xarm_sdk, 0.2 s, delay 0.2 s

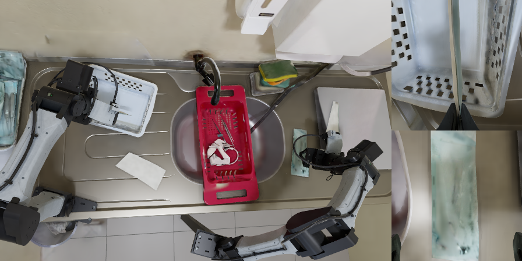R 397 -497 83, 28 8 -96, 19 -98 -2, 94. L 313 279 141, 28 1 -96, -96 -2 -28, 4. Camera 134 49 979, 23 -12 -97, 27 -94 18
right.set_servo_cartesian([396.9, -497.3, 82.8, -178.6, -17.0, 10.5])
right.set_gripper_position(814)
left.set_servo_cartesian([313.5, 279.4, 140.9, -163.7, 0.3, -88.7])
left.set_gripper_position(33)

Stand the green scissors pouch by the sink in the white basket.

right.set_servo_cartesian([406.9, -494.1, 37.7, -179.2, -11.9, 10.5])
right.set_gripper_position(818)
left.set_servo_cartesian([307.7, 280.5, 102.5, -162.2, 0.5, -88.7])
left.set_gripper_position(0)
